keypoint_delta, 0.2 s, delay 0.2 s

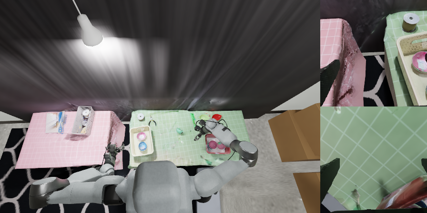R 331 1443 326, -16 98 -11, 67 19 72, 99. L -377 1292 251, -2 64 77, 100 -1 4, 100. Camera 1560, -1 91 41, 100 1 0

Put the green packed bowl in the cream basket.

R469506539462500552539500439 L500500500505499500496499500
